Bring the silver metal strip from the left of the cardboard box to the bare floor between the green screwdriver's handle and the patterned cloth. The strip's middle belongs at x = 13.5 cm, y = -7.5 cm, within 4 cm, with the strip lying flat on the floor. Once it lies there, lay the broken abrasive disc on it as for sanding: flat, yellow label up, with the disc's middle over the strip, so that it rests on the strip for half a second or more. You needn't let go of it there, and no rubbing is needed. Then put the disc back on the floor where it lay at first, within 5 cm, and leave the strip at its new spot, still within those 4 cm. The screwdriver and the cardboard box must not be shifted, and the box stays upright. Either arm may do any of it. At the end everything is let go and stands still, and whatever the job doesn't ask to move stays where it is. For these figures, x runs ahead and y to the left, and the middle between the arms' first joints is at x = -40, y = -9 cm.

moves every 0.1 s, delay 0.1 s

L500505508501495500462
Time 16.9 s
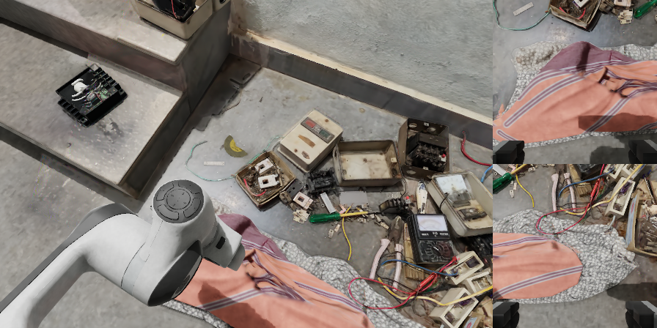C565 R590670219503600502588499452079e534587116 L477675278499600497588499453078e421586181

L500511517502491500462
L499519529502483500477
L498527538502478501500
L498532543501475501511
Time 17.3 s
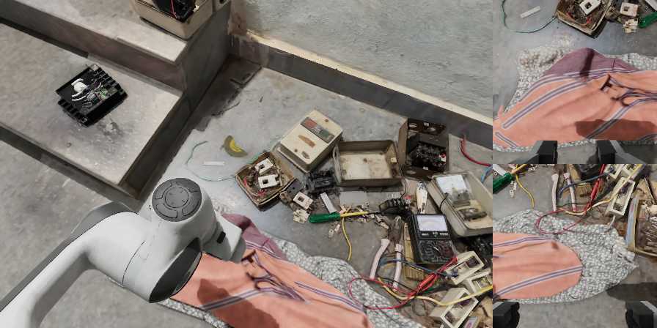C565 R590670219503600502588499452079e534587116 L477677283501600500593499463042e424585184

L499533545500474501500
L500533546500473501500
L502532546499473501500
L502531545499473501500
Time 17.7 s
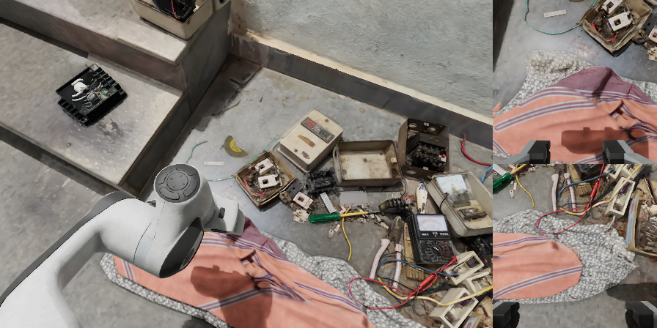C565 R590670219503600502588499452079e534587116 L476685295501600502599499488039e431581196

L503531544498473501500
L503531544498472501500
L503531544498472501500
L503531544499472501500
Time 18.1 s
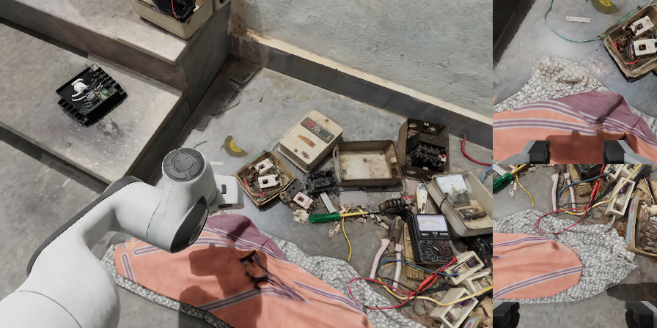C565 R590670219503600502588499452079e534587116 L475692306501600501599499515039e438580210

L502531544499472500500
L502531543499472500500
L501531543499472501500
L501532543499471501500
